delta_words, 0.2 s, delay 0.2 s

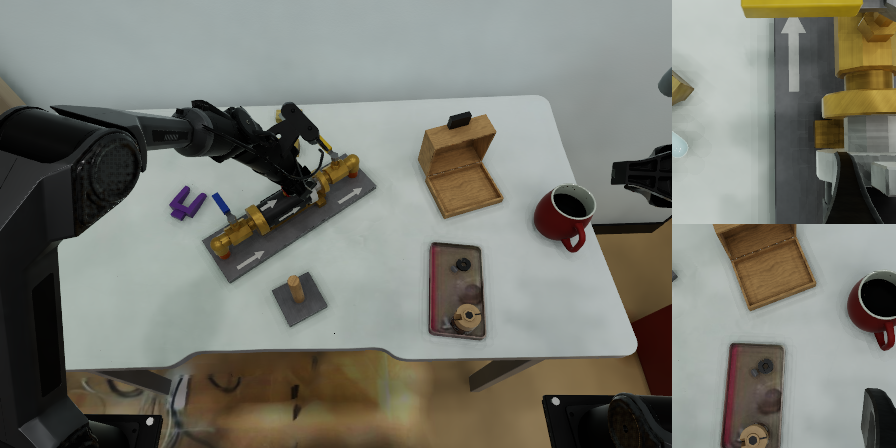R 305 362 248, -1 83 55, 100 4 -5, 12. L -83 625 446, 39 88 29, 59 0 -80, 39. Camera 728, -3 87 48, 100 3 0

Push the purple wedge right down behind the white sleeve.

R right 0 tipaway 0 close 1 L left 22 up 44 away 6 tipaway 2 ccw 2 tipleft 2 open 2
